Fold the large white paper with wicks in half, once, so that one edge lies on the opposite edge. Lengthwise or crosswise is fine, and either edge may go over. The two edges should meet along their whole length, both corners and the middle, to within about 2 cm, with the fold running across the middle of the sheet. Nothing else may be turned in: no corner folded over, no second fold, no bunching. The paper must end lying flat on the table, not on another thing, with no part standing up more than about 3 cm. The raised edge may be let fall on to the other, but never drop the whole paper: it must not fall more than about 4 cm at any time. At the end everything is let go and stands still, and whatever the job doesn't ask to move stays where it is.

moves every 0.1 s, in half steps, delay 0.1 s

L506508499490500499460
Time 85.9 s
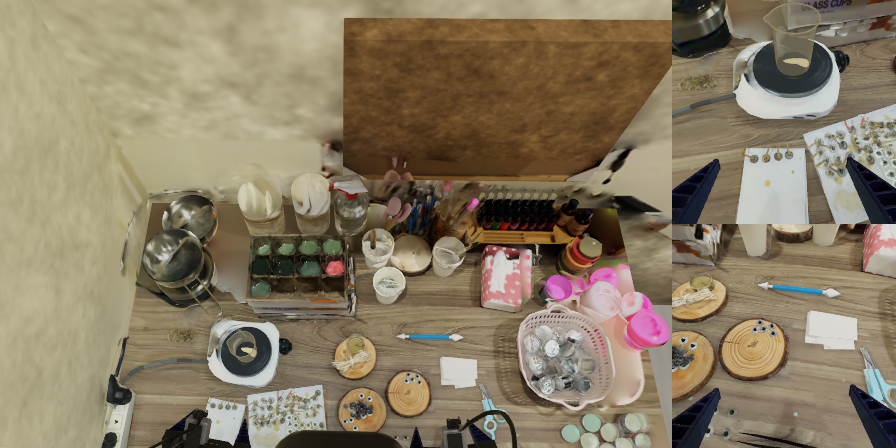C562 R549808296491560579599497513104e561741179 L436807301513558581598502482103e419744183

L512516499480500498460
L519520504469502496460
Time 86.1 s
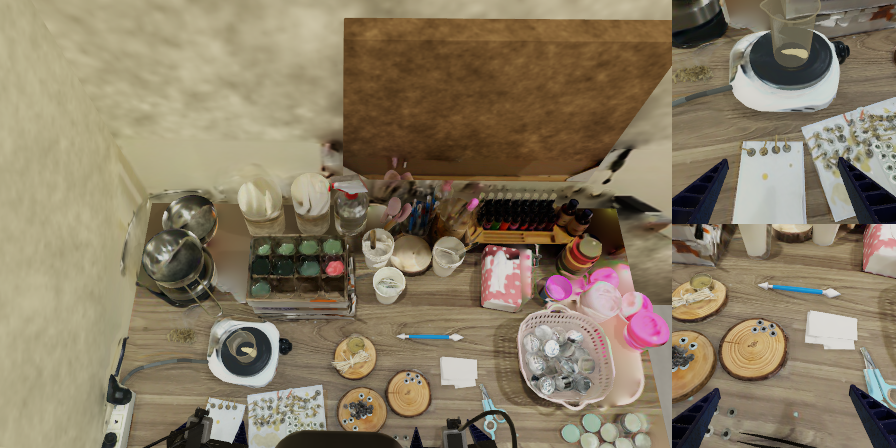C562 R549808296491560579599497513104e561741179 L437809300513563577598501482080e419746184

L524528501459502495460e469564574
L529530505455502495468
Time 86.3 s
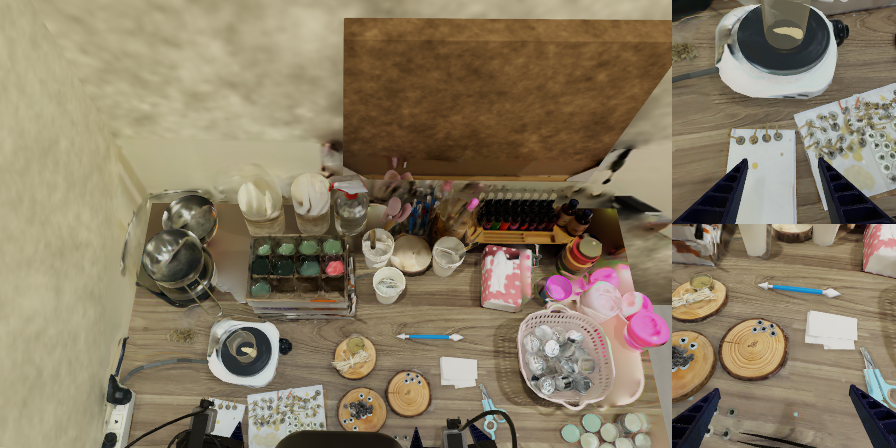C562 R549808296491560579599497513104e561741179 L439813299515573567598496483050e418751190

L533532506451504496484
L529532507453504495500
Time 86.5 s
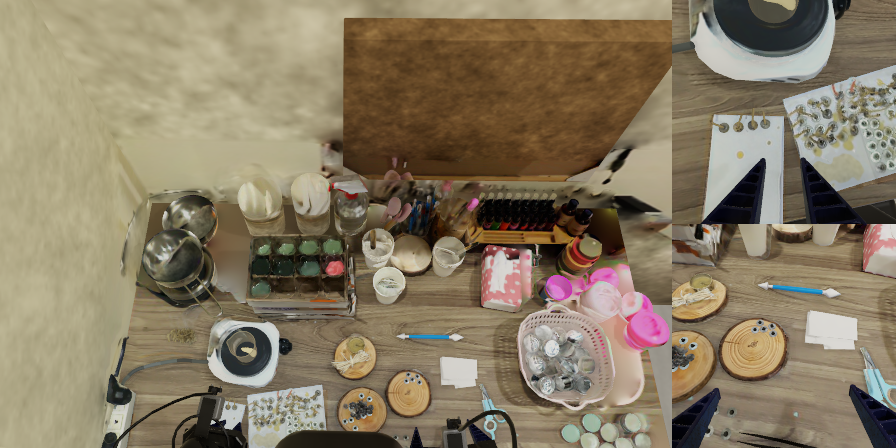C562 R549808296491560579599497513104e561741179 L442817298517584552598491483028e415759201

L525532507455504497500e477544632
L519526504466502498500e474522606
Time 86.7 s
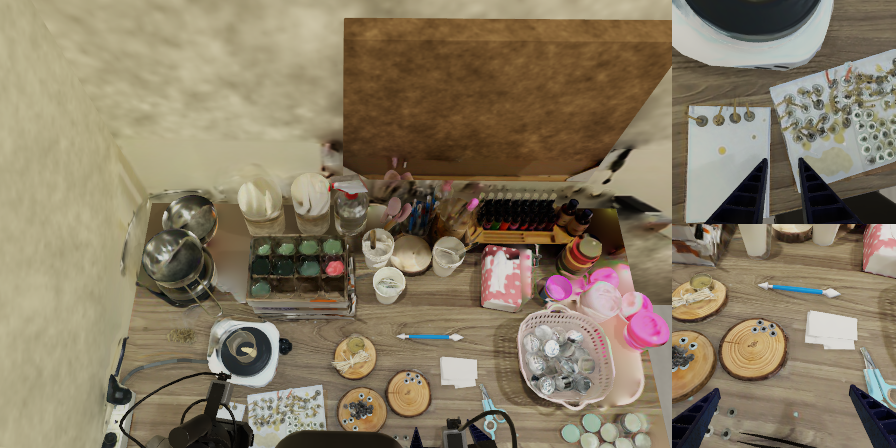C562 R549808296491560579599497513104e561741179 L445820298519591536598486484027e414765214

L513518507476502499500
L508512499486500500500
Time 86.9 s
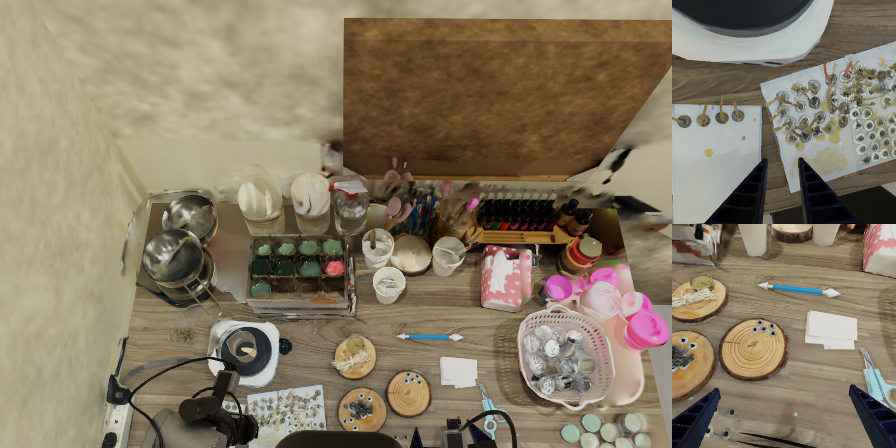C562 R549808296491560579599497513104e561741179 L447823299520595525597484485027e412767224

L502504502
Le490496501
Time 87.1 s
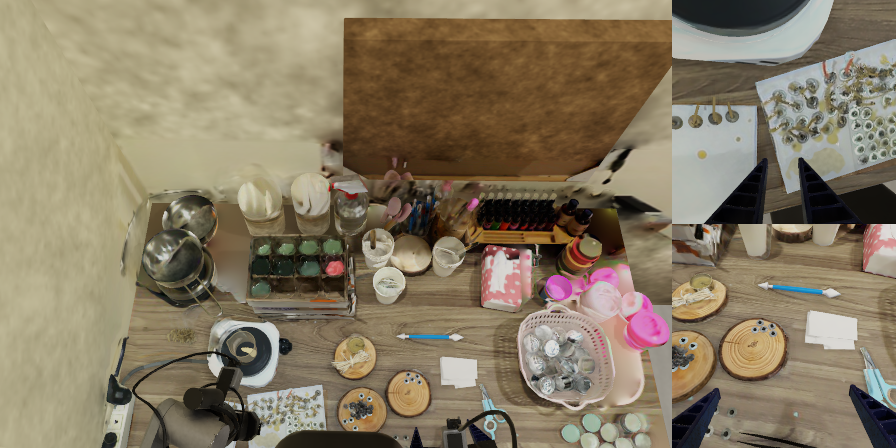C562 R549808296491560579599497513104e561741179 L448823299520596522597483485027e412768227

Le490496501
hold
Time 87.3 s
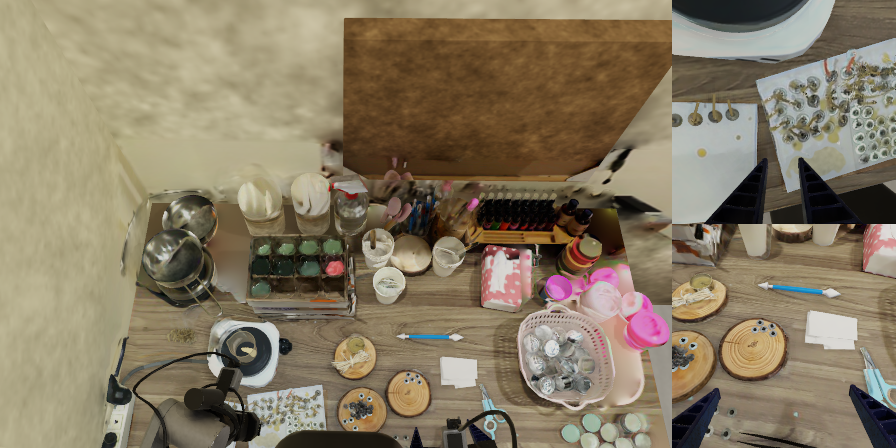C562 R549808296491560579599497513104e561741179 L447824298520596521598483486027e411768228

hold
hold
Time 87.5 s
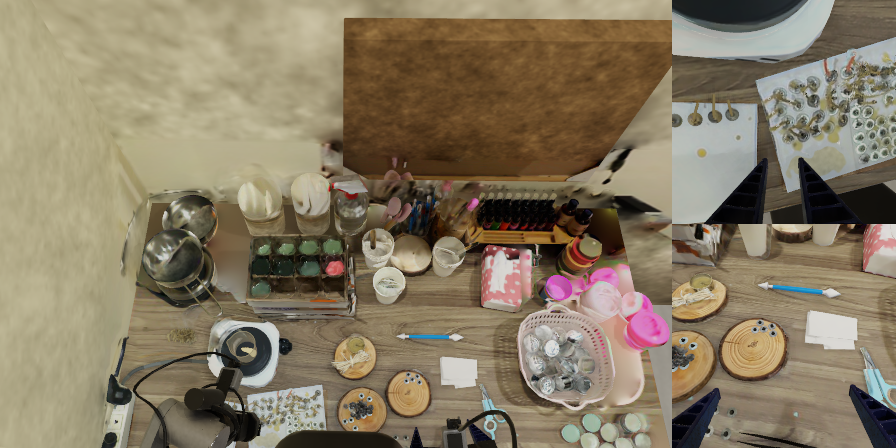C562 R549808296491560579599497513104e561741179 L447824298520596521598483486027e411768228

hold
L500514504
L500526504
L500532500
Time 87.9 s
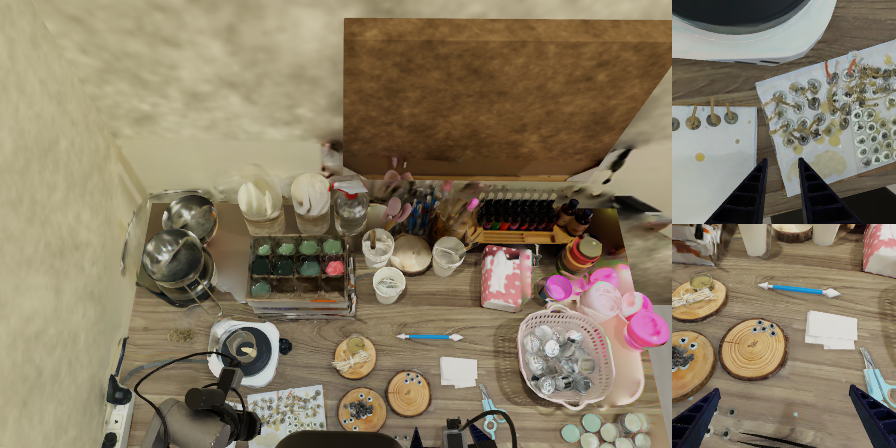C562 R549808296491560579599497513104e561741179 L448825299520596522597483486027e411768228

L500532498e488494497
L500524496e484494500
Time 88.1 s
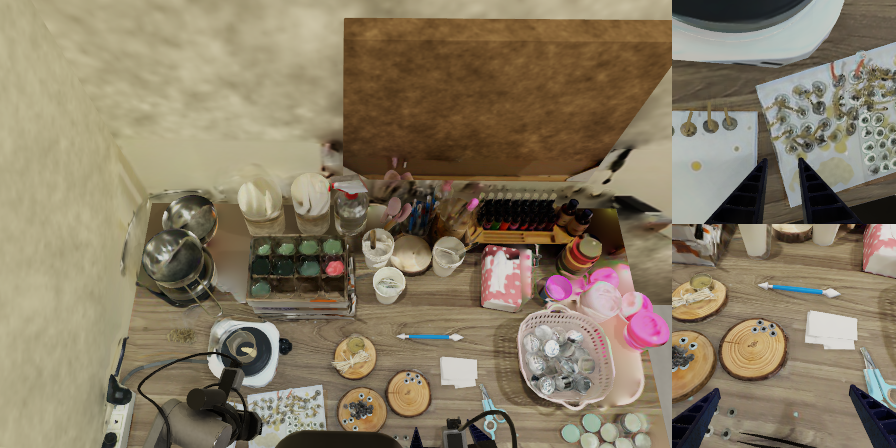C562 R549808296491560579599497513104e561741179 L448828299520596522597483486027e411768227

L500516496
L502508500500502498474
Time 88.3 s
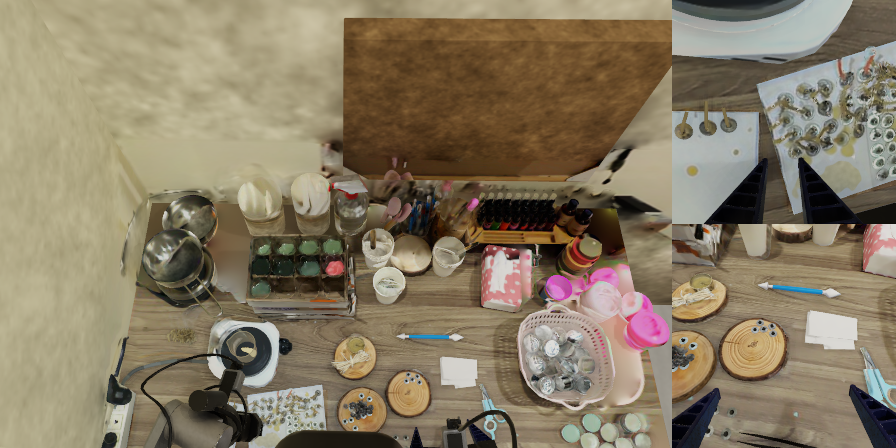C562 R549808296491560579599497513104e561741179 L448831299520596521598483486027e409767227

L500504500500500500474
L498502500500500500488
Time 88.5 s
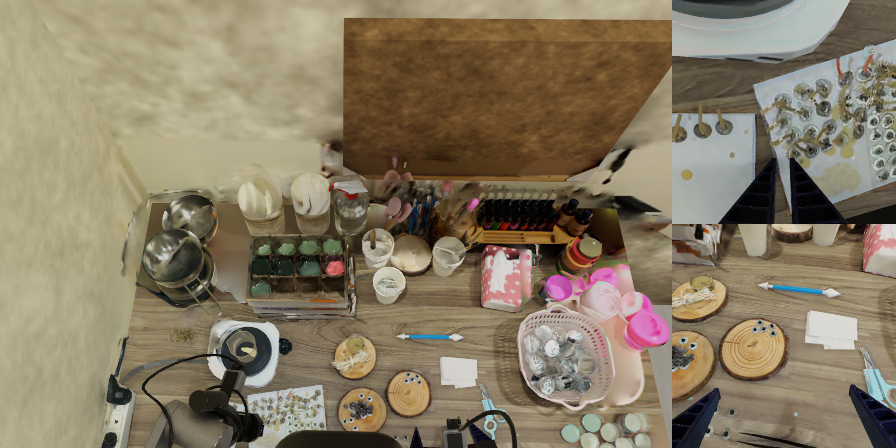C562 R549808296491560579599497513104e561741179 L448831299520596521597483485011e409767227

L498502498500500500492
L498500498500500500492
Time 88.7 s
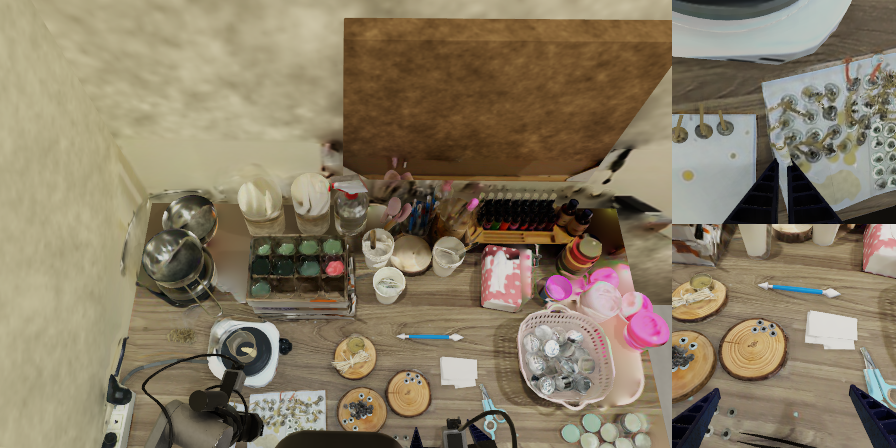C562 R549808296491560579599497513104e561741179 L448831299520596521597483485009e409767227

L498500498500500500492
hold
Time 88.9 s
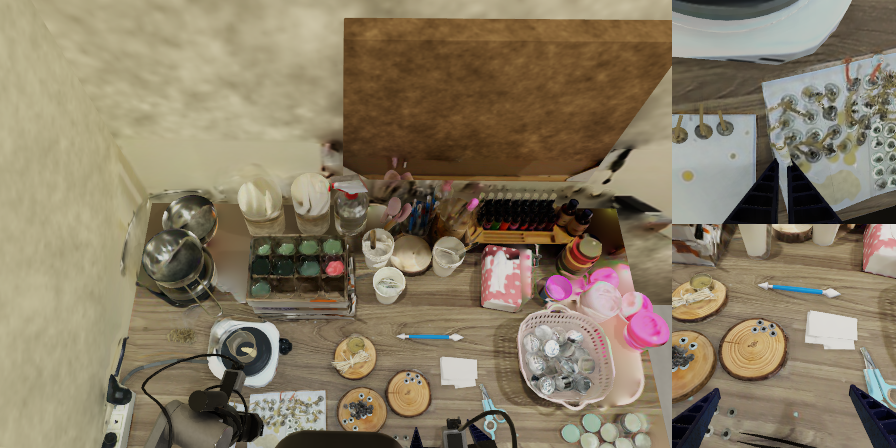C562 R549808296491560579599497513104e561741179 L448831299521595522597482485009e409767227

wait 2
L498494498
L498486500
L502466502498500498492
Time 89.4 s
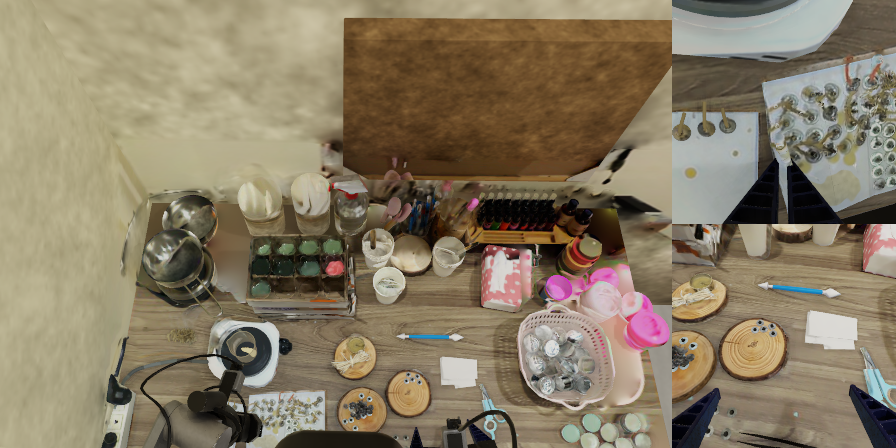C562 R549808296491560579599497513104e561741179 L447831299520596521597483485009e409767227

L506448503497500494493
L521432508499498494493
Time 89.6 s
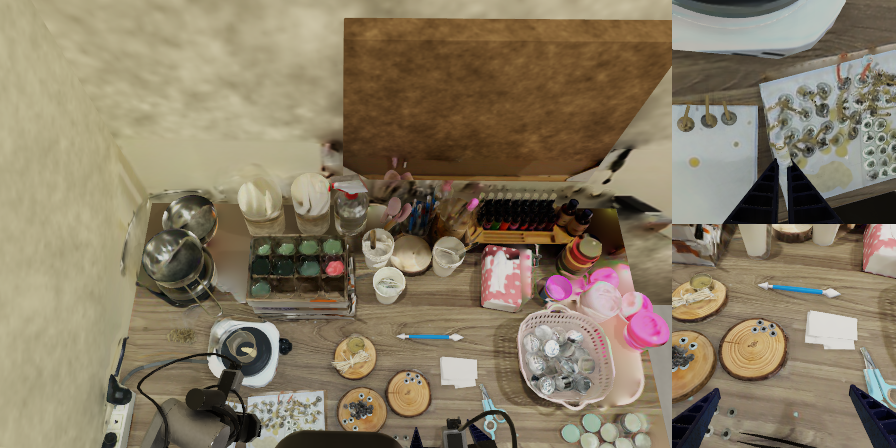C562 R549808296491560579599497513104e561741179 L448827298521596519597481486009e409767228

L533426506499498494493e485496544
L565432508501498490493e494500555
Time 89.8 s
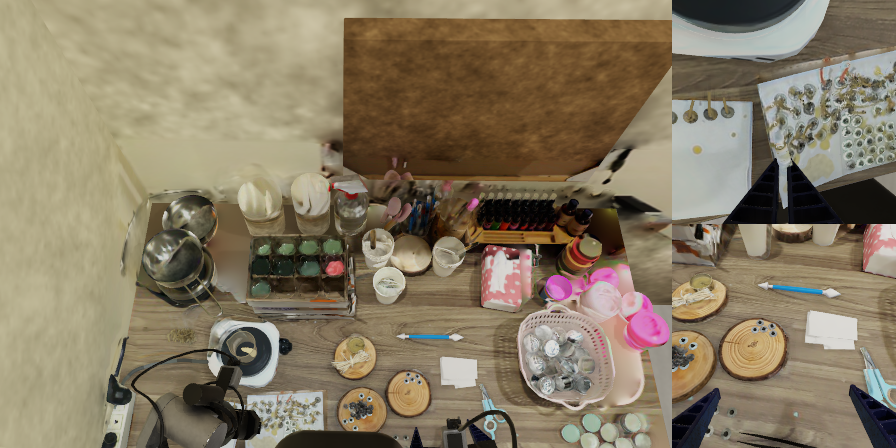C562 R549808296491560579599497513104e561741179 L450820298523596518597479488009e408767232

L582444508499498492493
L599470504501498492493
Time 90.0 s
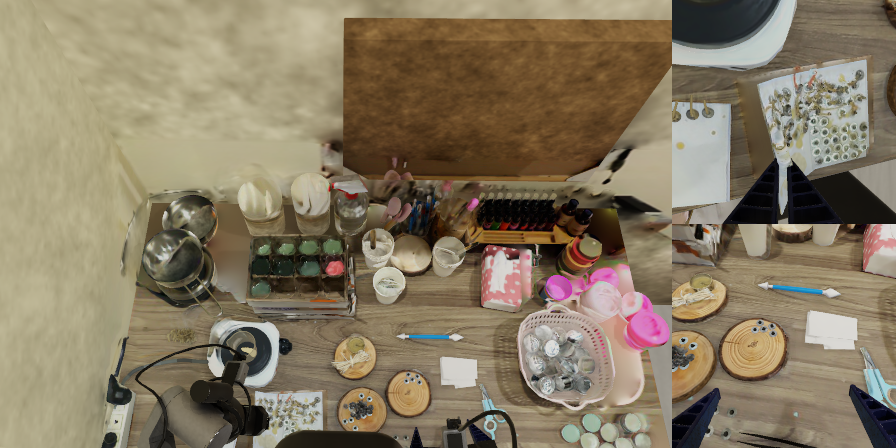C562 R549808296491560579599497513104e561741179 L456814299525595518597476489009e408767237

L602490508503498492493e529508541
L595520501501498490493e513502529
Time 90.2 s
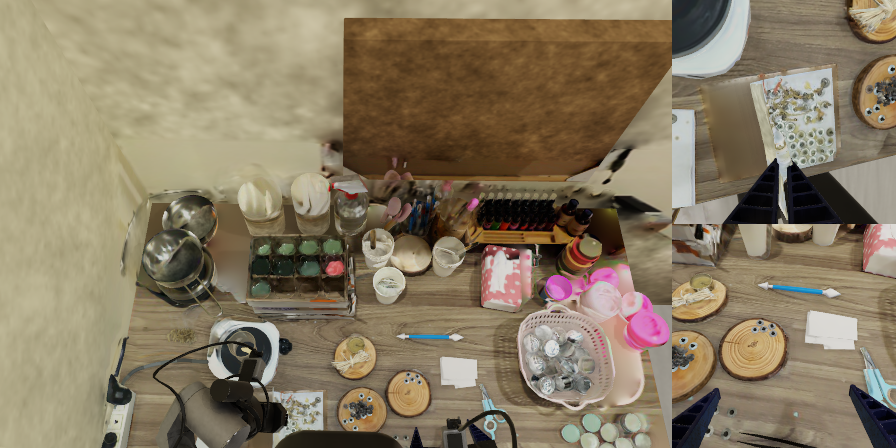C562 R549808296491560579599497513104e561741179 L467811300528594519596473491009e413769241

L579540503503498494493
L562554497501498494493
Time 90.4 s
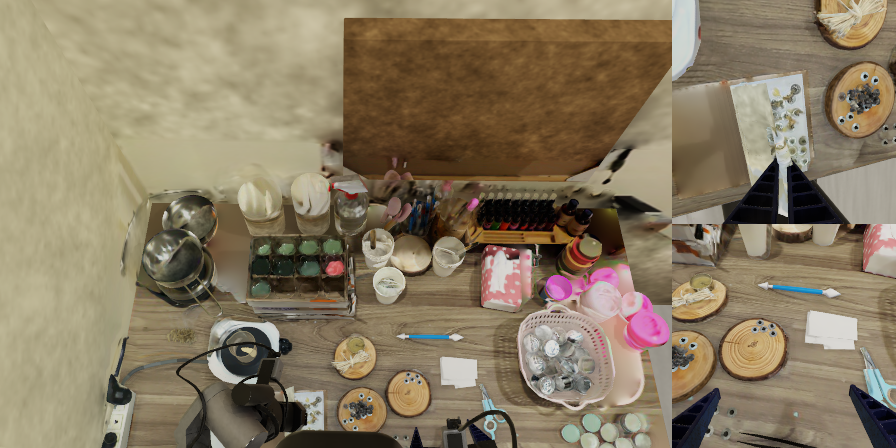C562 R549808296491560579599497513104e561741179 L476814300531593521595471492008e414769243

L550558496501500494493
L528554497502500496493e495500495
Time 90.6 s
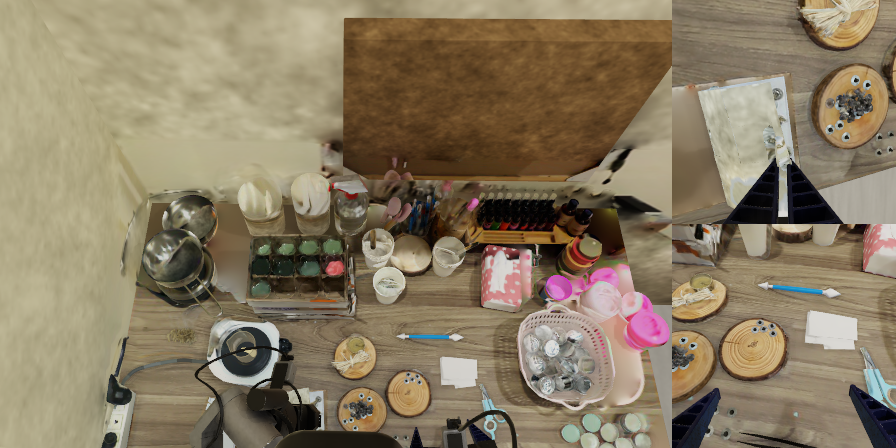C562 R549808296491560579599497513104e561741179 L482820300533592522595468492008e417770242

L520546498e488496497
L508534499502500500493
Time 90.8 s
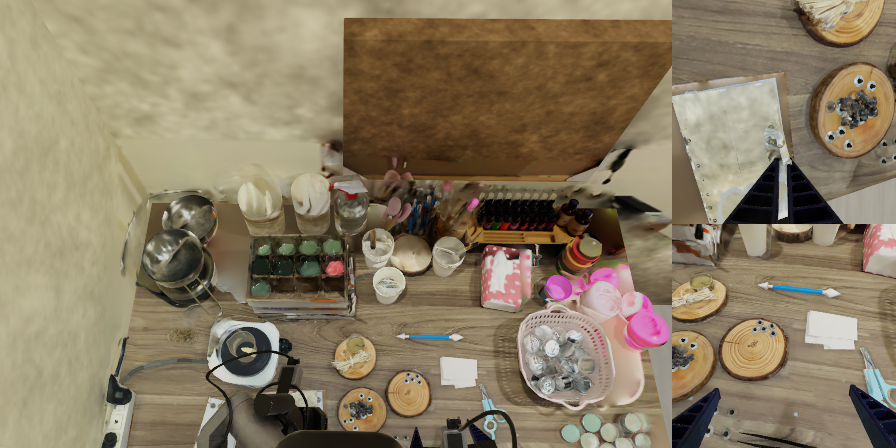C562 R549808296491560579599497513104e561741179 L484825300534591522594467492008e417770241

L506522499
L504510498
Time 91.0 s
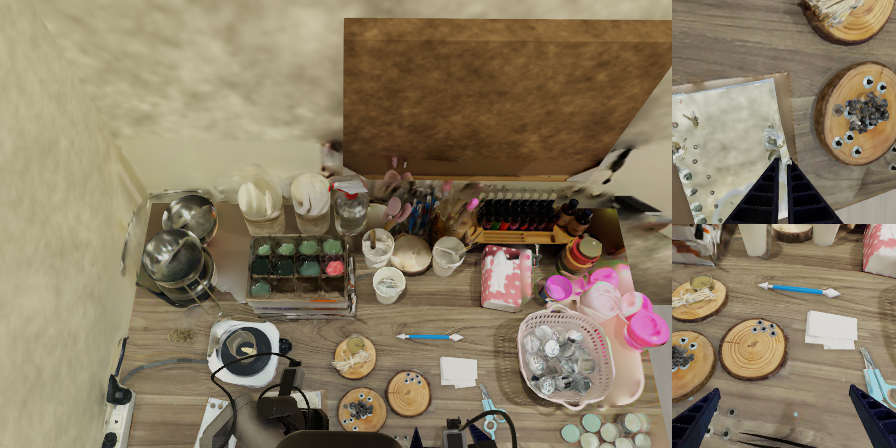C562 R549808296491560579599497513104e561741179 L485828300534591523594467492008e416770241

L504502500
hold
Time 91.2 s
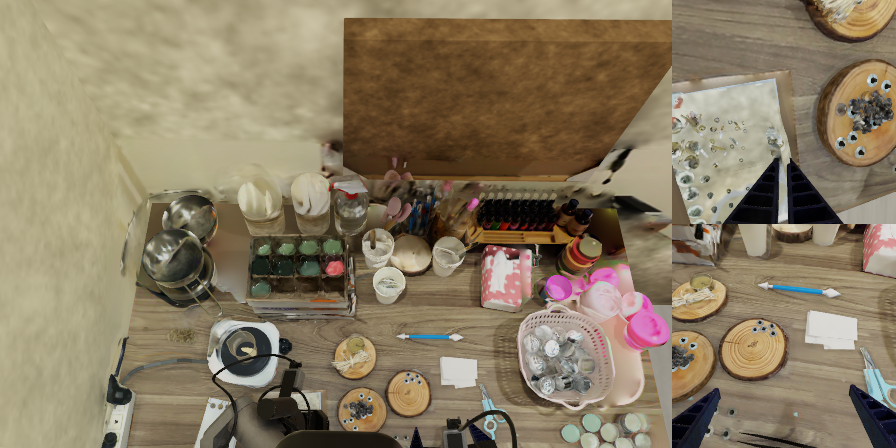C562 R549808296491560579599497513104e561741179 L485829300534591523594467492008e416770240

hold
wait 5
L500498502500500498515
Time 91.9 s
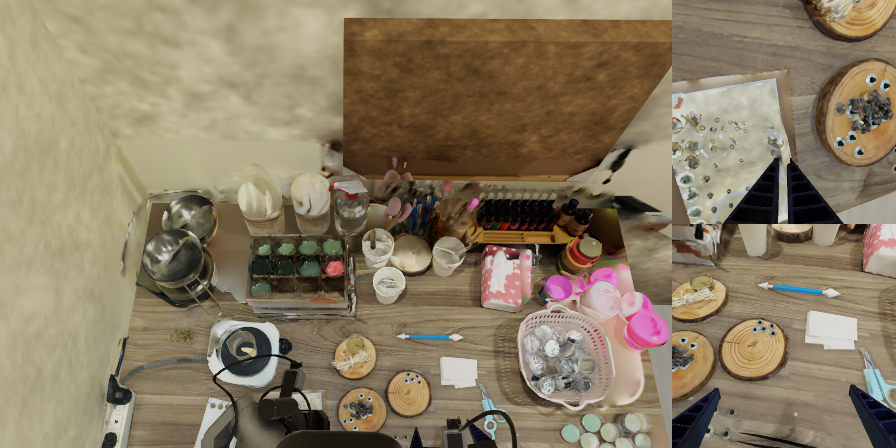C562 R549808296491560579599497513104e561741179 L485829300534591523594467492008e416770240

L500496502500500498515
L496482500500500500529
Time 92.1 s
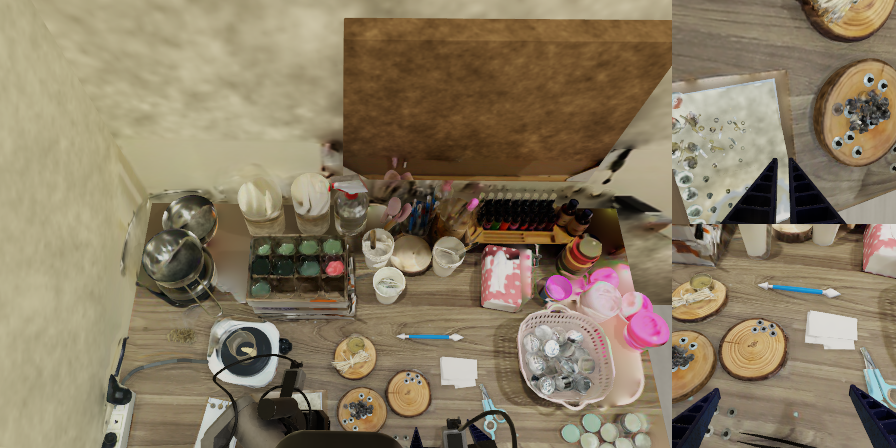C562 R549808296491560579599497513104e561741179 L486829300535591523594466492016e416770240

L494468499500500500519
L482450498502500498540
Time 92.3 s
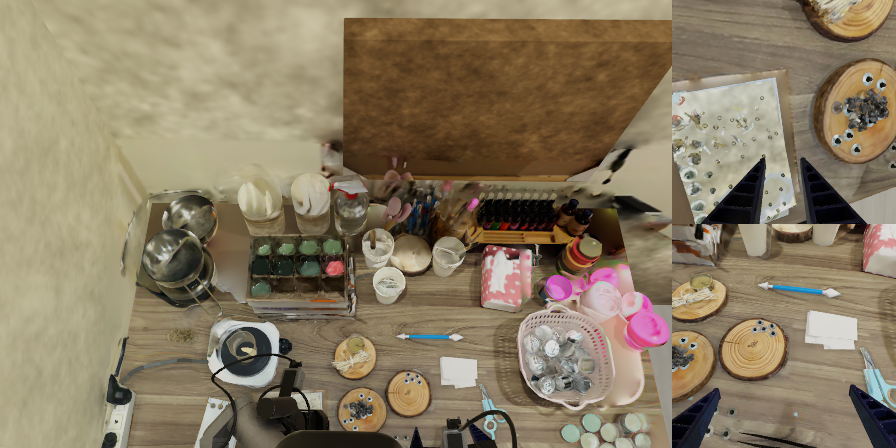C562 R549808296491560579599497513104e561741179 L485827300534591523594466492034e416770240

L469438496500500500540
L457442495500498500540e459484507
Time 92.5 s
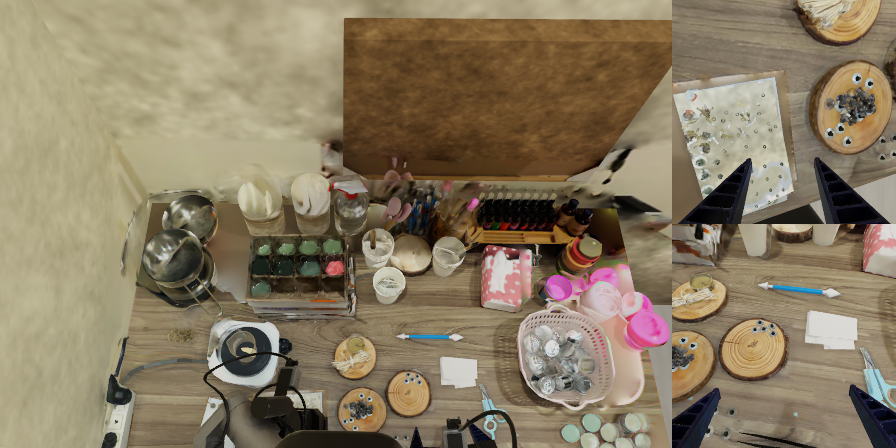C562 R549808296491560579599497513104e561741179 L483821299535591523594466492061e414769241

L451446496502500498533e450480502
L457464495502500500520
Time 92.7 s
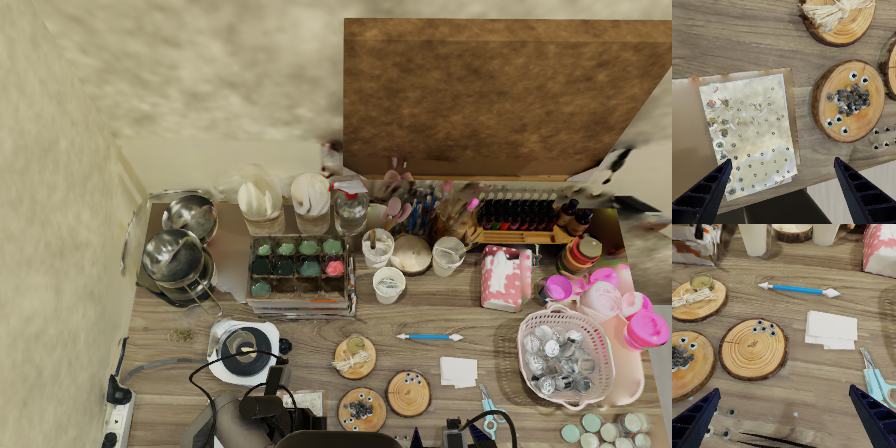C562 R549808296491560579599497513104e561741179 L478816299535591523594466493090e410768241

L471476495502500500507
L485488496
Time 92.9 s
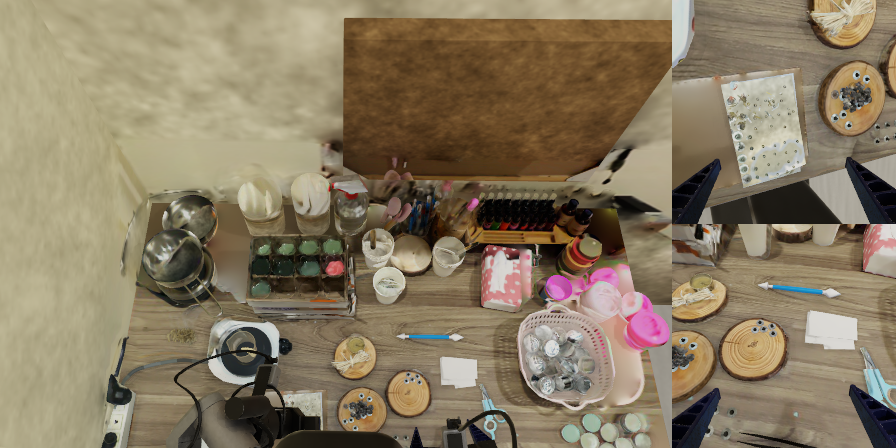C562 R549808296491560579599497513104e561741179 L474812298535591524594466492102e406766241

L494496499e489494505
Le493496507
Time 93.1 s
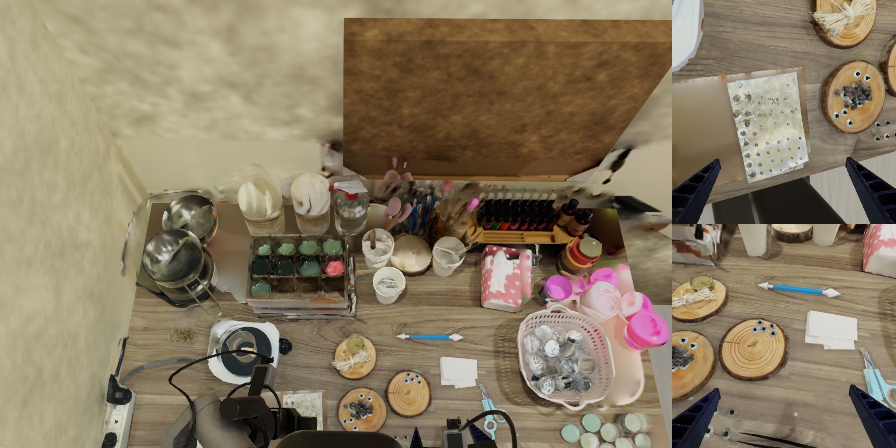C562 R549808296491560579599497513104e561741179 L473812298535591524594466492103e405766240

hold
L502498500
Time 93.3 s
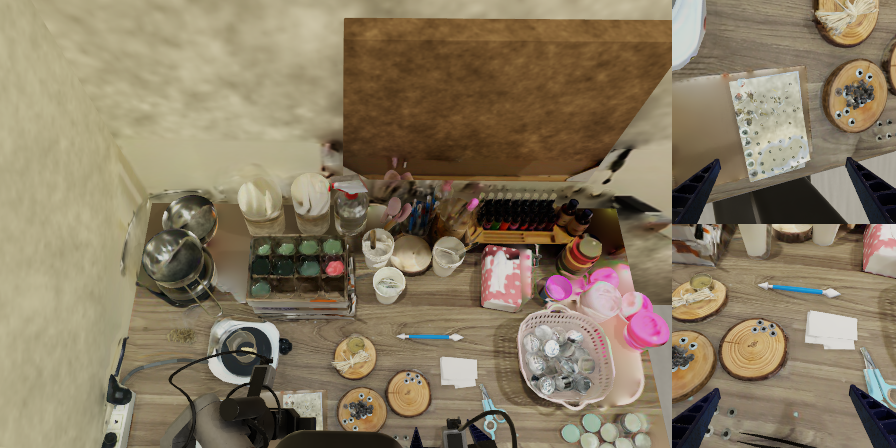C562 R549808296491560579599497513104e561741179 L473812298534591524594466492103e404765241

L502498500
L502498500
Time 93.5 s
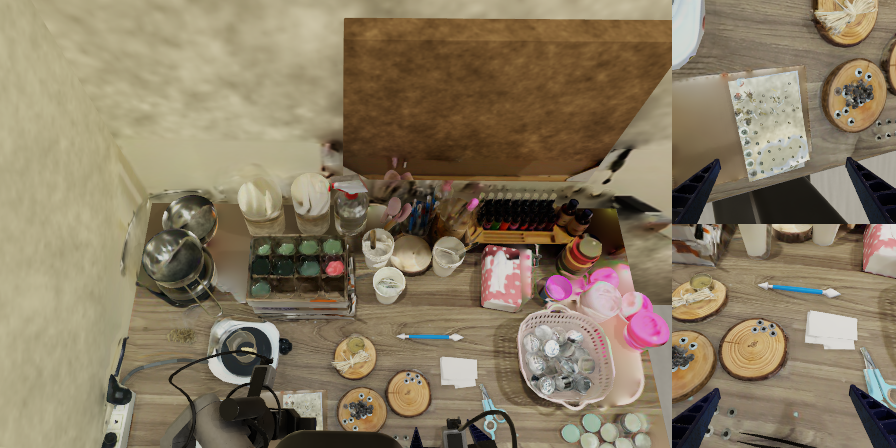C562 R549808296491560579599497513104e561741179 L473812298535591523594466492103e404765241

hold
hold
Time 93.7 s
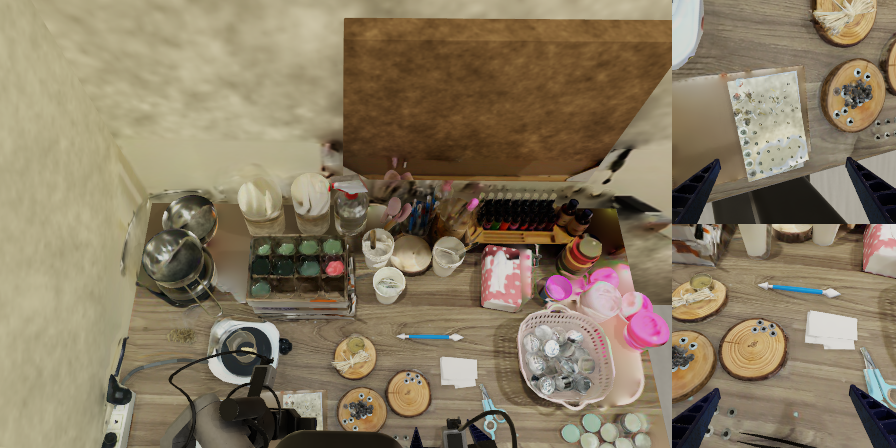C562 R549808296491560579599497513104e561741179 L473811298535591524594466492103e404765241

hold
hold
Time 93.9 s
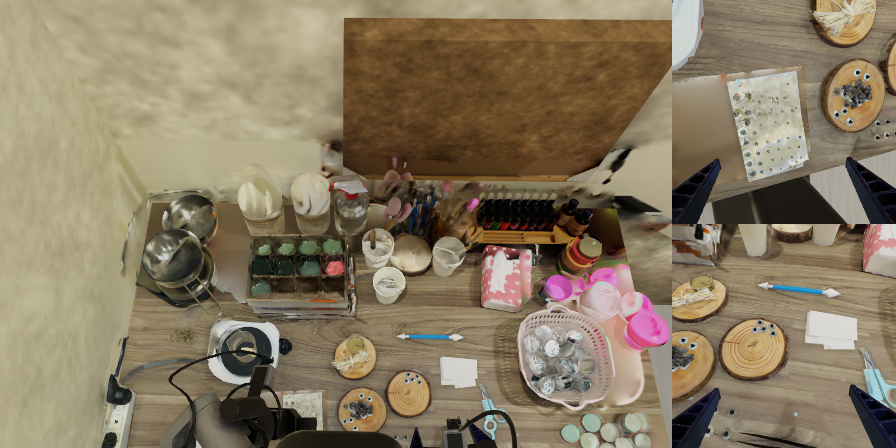C562 R549808296491560579599497513104e561741179 L473811298535591524594466492103e404765241

hold
hold
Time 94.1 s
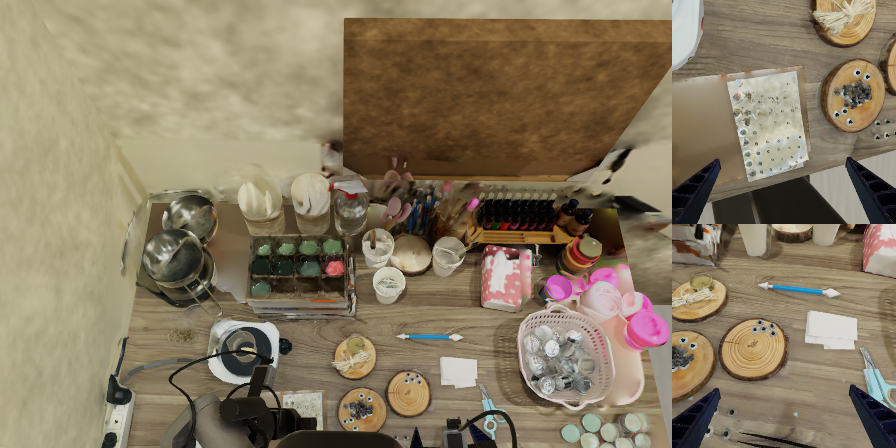C562 R549808296491560579599497513104e561741179 L473811298535591524594466492103e404765241

hold
hold
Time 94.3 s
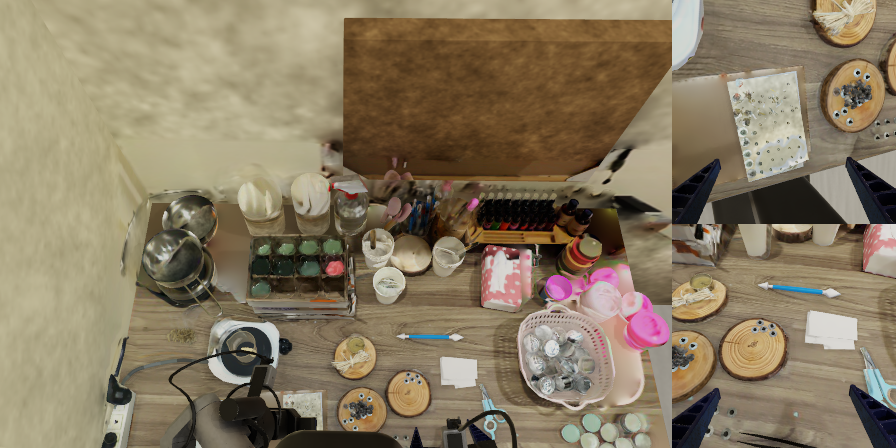C562 R549808296491560579599497513104e561741179 L473811298535591524594466492103e404765241

hold
hold
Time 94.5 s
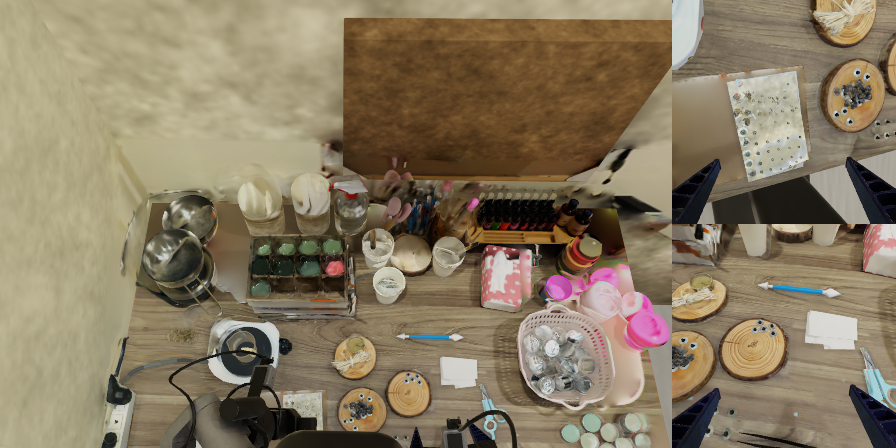C562 R549808296491560579599497513104e561741179 L473811298535591524594466492103e404765241

hold
hold
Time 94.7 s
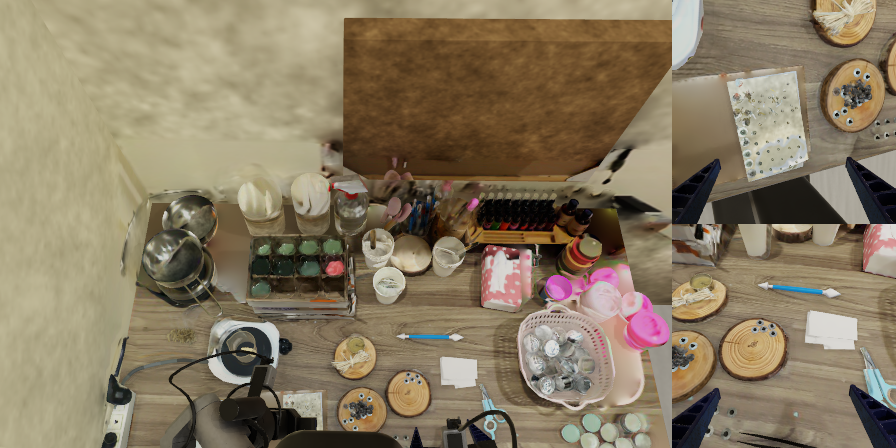C562 R549808296491560579599497513104e561741179 L473811298535591524594466492103e404765241

done
